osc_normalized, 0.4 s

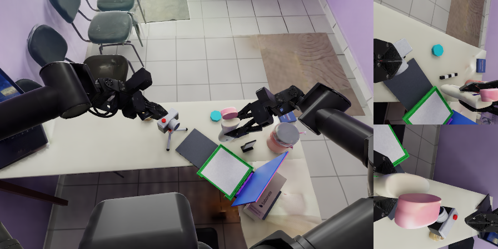R 423 -232 181, -13 78 -61, 98 18 1, 30. L 477 -2 218, 13 -63 -77, -98 -21 0, 0. Camera 81 -72 919, 45 -2 -89, -4 -100 0

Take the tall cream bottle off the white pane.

[0.708, -0.424, 0.250, 0.077, 0.025, -0.716, 1.00, 0.000, 0.000, 0.000, 0.000, 0.000, 0.000, 1.00]
